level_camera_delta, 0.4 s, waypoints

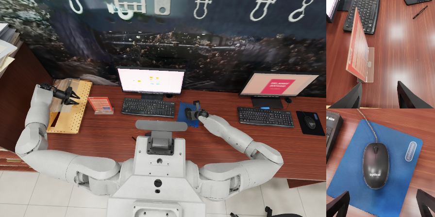R 268 1217 665, -11 82 56, 98 1 19, 85. L -576 1076 681, 74 67 1, 2 0 -100, 45. Camera 1331, 2 86 50, 100 -2 0

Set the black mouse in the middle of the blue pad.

done
